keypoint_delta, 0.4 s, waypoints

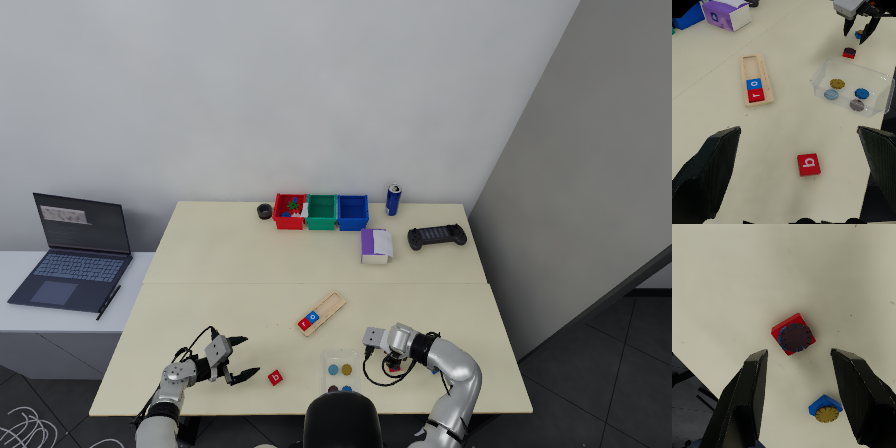R 161 971 339, 1 100 4, 39 -4 92, 44. L -219 865 312, 79 42 45, 51 -2 -86, 83. Camera 1029, 0 76 65, 100 0 0

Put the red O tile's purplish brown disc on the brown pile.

R509534499498501496501501505 L500500500502500496498500504
